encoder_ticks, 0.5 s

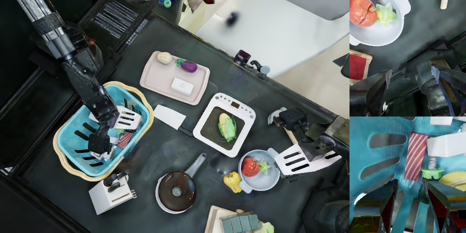R joints -26 -8 52 8 33 42, 100 -206 36, 2 24 -97, 28 -94 -22, 34. L joints -12 -12 29 2 89 25, -31 257 163, 8 29 -95, -79 60 11, 60. Camera 160 6 757, -23 -15 -96, -55 84 0
1750,1959,2636,2144,2420,2531,34,1917,1913,2375,2069,3063,2335,60

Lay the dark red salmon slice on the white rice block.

1748,1985,2648,2154,2382,2516,33,1917,1913,2375,2069,3063,2335,61
